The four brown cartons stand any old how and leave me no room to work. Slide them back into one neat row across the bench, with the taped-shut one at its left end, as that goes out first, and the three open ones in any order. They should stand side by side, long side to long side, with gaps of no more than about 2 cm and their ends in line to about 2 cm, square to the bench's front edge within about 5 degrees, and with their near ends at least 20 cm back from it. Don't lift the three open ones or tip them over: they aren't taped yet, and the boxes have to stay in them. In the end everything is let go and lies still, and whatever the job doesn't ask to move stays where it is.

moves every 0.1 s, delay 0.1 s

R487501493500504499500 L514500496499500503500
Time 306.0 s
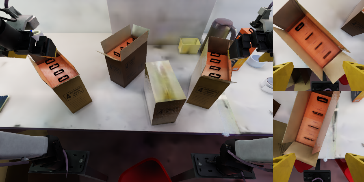C551 R591568337498590543600504495094 L414567343502589545600498500094

R474502486499507498500 L527501491497499505500
R467501481500509497500 L534501488496499506500
R470499475503514496500 L532501481498495508500
R477501471506519495500 L528501477500491509500
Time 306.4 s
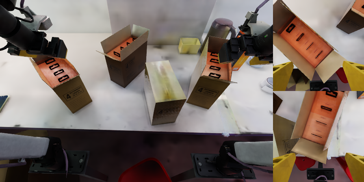C551 R582570334500591542600502495094 L424567343501590543600501494094

R479504469507522495500 L529501476502490511500
R490501479506519496500 L515501481501489508500
R498502483509520497500 L512505484505487507494
R502507484511520496500 L514508484508485507494
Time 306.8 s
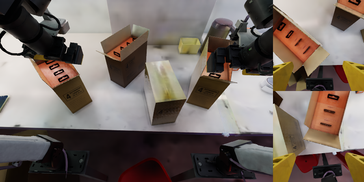C551 R572571325508589545599499485094 L437567337495589545599508494093

R498510478514518496500 L525510481511487507500
R500502487513515498500 L515504488510488505500
R506506493516516498489 L508509492512484503492
R509514495518515496489 L508515494515483502492
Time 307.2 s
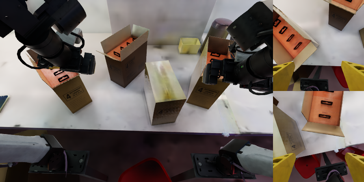C551 R570576318516585550597497475092 L447570331489586550599513499087

R506521492519512495494 L516521491516485502495
R507523499521510495491 L515525495518484499492
R508526507522509495491 L508527499519481498492
R508531510522508494495 L505532501519481498495
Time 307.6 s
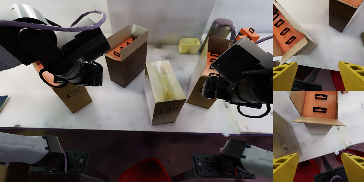C551 R571586314524577559595493470078 L453579327482580557598515510076

R504518511518506496500 L501520503516485498500
R502515514518504497492 L498522505515486498493
R501518517518502497492 L493526506515486499493
R501530516517500495495 L490535504515486502500
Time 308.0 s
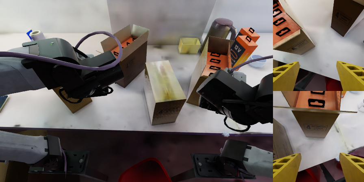C551 R572597315531568566594491466070 L455588326477573564597510524069

R499519514514500496500 L492525504512489502500
R496516517514499497491 L490524506513489502493
R494518520515499498491 L485525507514488502493
R496529520515498496495 L480533505514488505500
